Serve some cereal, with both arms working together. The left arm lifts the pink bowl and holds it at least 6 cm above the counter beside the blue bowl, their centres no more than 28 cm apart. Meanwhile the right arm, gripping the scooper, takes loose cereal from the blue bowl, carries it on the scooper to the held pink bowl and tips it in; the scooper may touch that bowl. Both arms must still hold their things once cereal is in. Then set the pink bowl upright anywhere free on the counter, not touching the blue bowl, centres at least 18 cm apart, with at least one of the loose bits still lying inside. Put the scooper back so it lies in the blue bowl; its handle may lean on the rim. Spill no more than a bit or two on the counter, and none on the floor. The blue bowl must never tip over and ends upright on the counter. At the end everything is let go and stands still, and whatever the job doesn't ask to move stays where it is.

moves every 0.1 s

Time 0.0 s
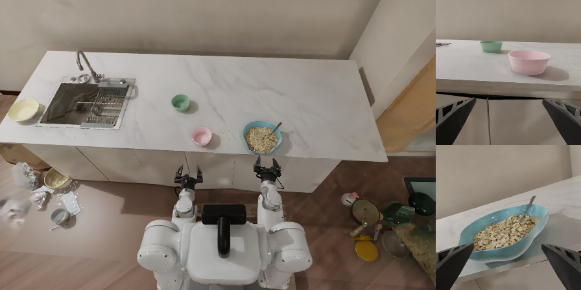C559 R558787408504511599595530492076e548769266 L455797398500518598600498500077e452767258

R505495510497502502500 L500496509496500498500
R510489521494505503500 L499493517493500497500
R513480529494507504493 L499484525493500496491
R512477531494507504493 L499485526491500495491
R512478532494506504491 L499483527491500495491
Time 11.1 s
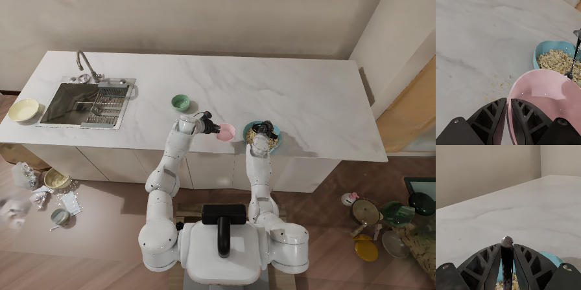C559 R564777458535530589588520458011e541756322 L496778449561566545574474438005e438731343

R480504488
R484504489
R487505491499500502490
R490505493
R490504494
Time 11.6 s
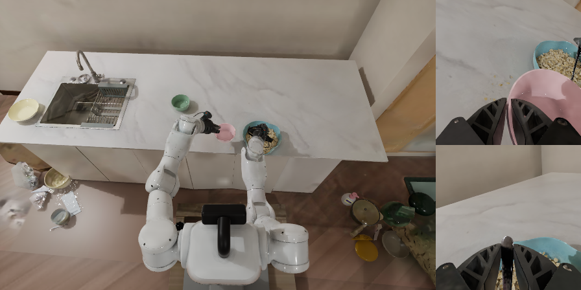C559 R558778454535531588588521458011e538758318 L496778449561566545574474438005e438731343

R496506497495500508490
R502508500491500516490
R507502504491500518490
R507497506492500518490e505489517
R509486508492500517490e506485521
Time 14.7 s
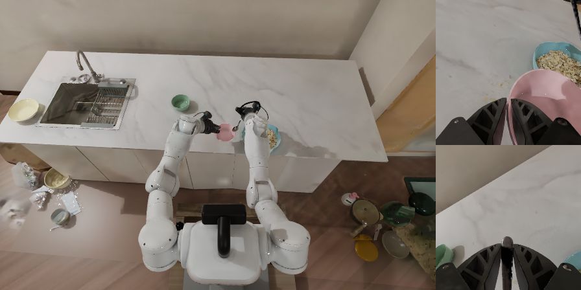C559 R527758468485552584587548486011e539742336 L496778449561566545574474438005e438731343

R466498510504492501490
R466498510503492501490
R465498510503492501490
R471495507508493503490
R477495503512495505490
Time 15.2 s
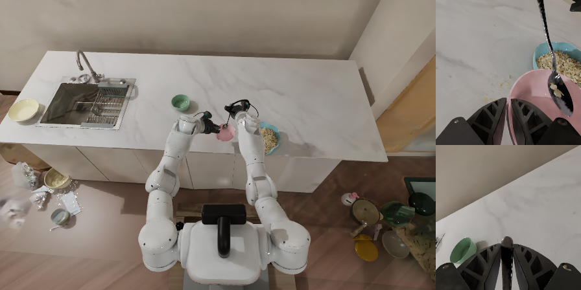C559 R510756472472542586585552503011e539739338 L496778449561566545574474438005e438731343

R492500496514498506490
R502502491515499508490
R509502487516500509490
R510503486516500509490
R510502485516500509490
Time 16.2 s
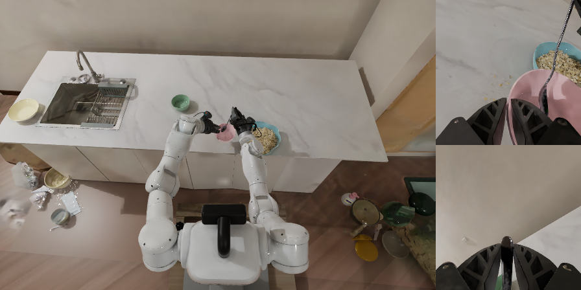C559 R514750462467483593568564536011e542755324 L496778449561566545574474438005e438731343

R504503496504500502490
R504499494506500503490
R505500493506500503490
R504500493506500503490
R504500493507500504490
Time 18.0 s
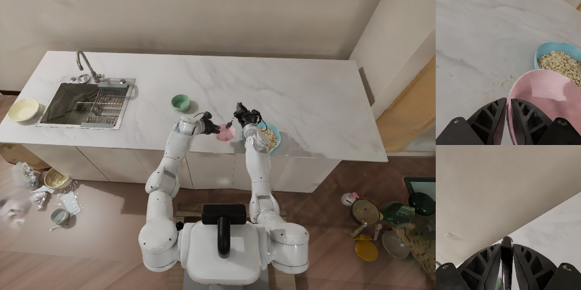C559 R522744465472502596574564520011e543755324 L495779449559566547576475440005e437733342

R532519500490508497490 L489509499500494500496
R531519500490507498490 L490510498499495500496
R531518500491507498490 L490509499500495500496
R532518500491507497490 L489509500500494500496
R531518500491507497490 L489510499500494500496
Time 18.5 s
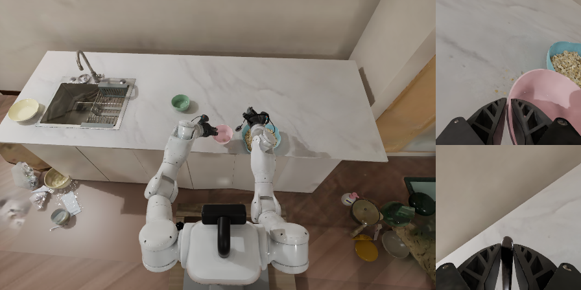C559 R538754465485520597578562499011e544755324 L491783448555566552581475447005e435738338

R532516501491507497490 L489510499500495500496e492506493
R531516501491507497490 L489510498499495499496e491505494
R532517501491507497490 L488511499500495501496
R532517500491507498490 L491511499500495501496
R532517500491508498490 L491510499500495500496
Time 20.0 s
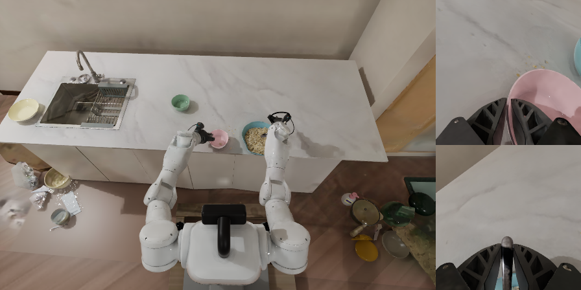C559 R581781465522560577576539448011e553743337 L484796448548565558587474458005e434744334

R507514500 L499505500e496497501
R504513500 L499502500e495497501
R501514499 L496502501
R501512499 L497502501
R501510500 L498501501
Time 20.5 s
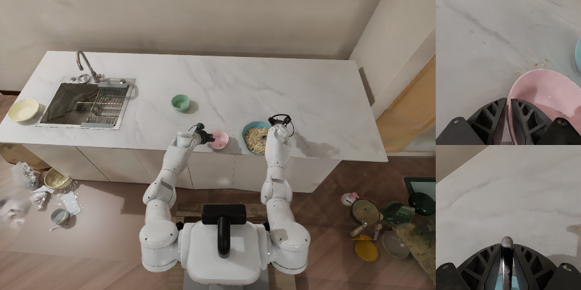C559 R582787465523561576575538446011e554741337 L484797448548566558587474458005e433743334

R501508500 L498501501
R501506500 L498502501
R500507500 L499502501
R500508500 L499502500
R500506500 L499502500
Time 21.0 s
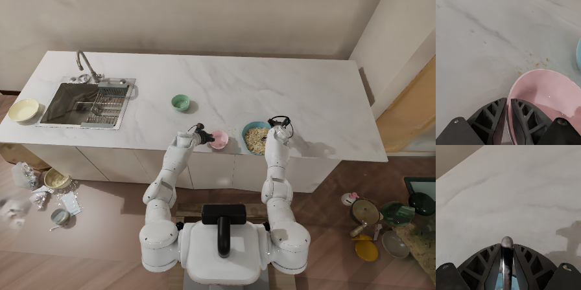C559 R582791465523561576575538446011e555741338 L484797448548565558587474458005e433743334

R501503500 L499502500
L499502500
L499502500
L499502500
L499502500
L499502499
L499502499
L499502499
L499502499
L499502499
L498502499
L499502499
L498501500
L498501500
L498502499
L498502500
L498501500
L498501500
L499501500
L499501499
L498501499
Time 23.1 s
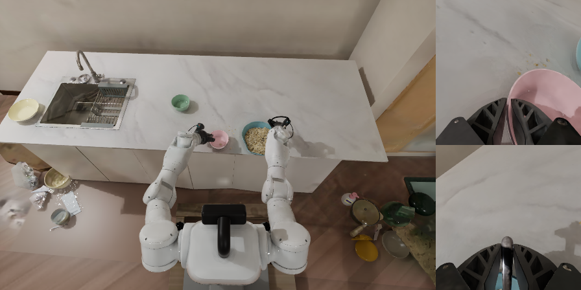C559 R583791465523561576575538446011e555740338 L484797448548565559587474458005e433743334

L499501500
L498501500
L498501500
R500500500500500500522 L498501500500499501528
R500500500500500500522 L498501500500499501528
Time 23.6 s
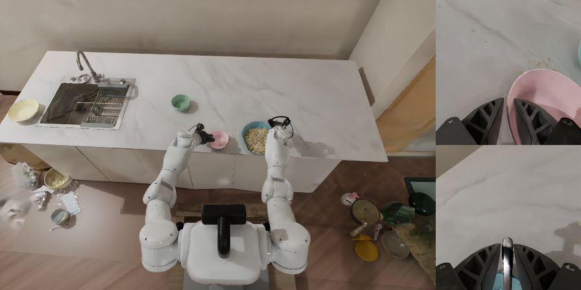C559 R583791465523561576575538446022e555741338 L483798448547566559587475459020e433743334

R500500500500500500517 L500500500500500500520
hold
L500498501
L501497501
L501497501
R497493491 L495490494
R495485483 L490483488
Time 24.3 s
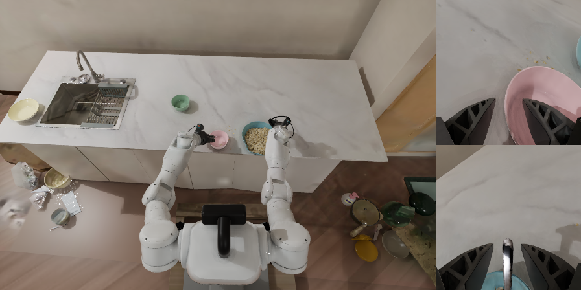C559 R583788463523561576575538446031e554743336 L482796446547566558587475458031e431744332

R491483477 L484481484
R490484476 L483482482
R491483477 L480486480
R492483479 L478489480
R494491487 L486494488
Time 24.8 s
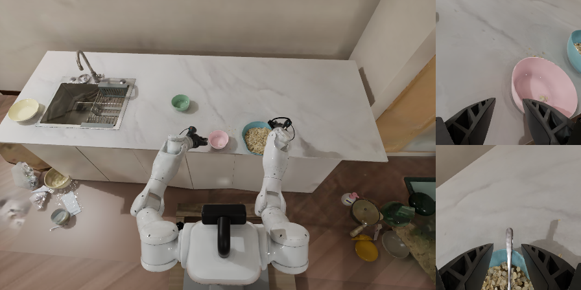C559 R580778453523561576575538447031e549752328 L473790437547566559587475458031e420748324

R496499495 L488495490e482496491
R498503498 L488494489e480494491
R499502499 L483496489
R499502499 L492497492
R499502499 L493497494
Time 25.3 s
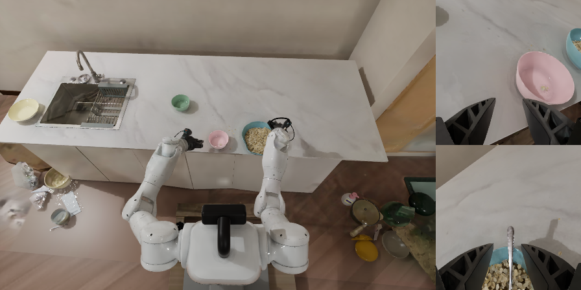C559 R579778453523561576575538447031e548753327 L468788432547566559587475458031e413746319

R499502499 L493497494
R499502499 L492497495e486492496
R500502499 L493497495e486491497
L493497496
L495496496
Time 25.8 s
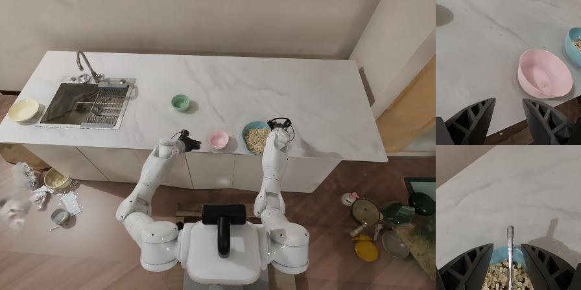C559 R579778453523561576575538447031e548753327 L465787430547566559587475458031e409744317

L494497496
L495497498
L498498499e494495500
Le496495501
L499498501
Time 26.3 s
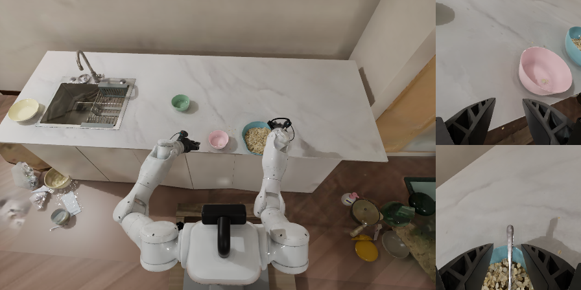C559 R579779453523561576575538446031e548753327 L464787429547566559587474459031e406743317

L500498501
L500498501
L500498501
L500498501
L500498501
L500498501
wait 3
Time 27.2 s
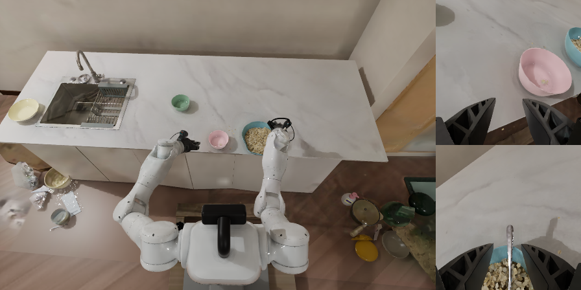C559 R579779453523561576575538446031e548753327 L464786429547566559587475458031e406743317

hold
hold
hold
hold
hold
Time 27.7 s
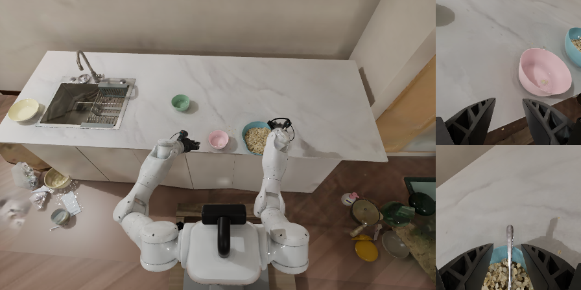C559 R579779453523561576575538446031e548753327 L464786429547566559587475458031e406743317

hold
hold
hold
hold
hold
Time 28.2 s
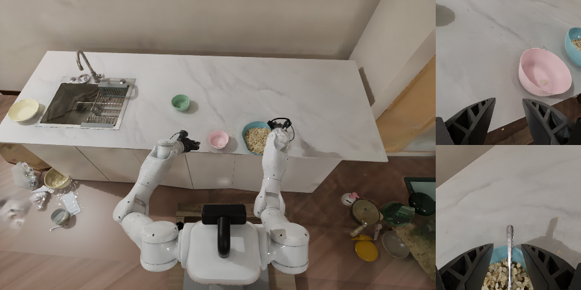C559 R579779452523561576575538446031e548753327 L464786429547566559587475458031e406743317

done
